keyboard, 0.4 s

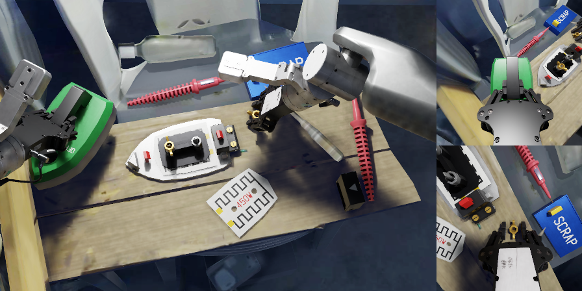R 71 1041 422, -41 90 12, 28 0 96, 30. L -253 923 363, 33 71 62, 89 0 -46, 22. Camera 1119, 0 95 33, 100 0 0

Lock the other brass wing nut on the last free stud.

R> x30 L> x22
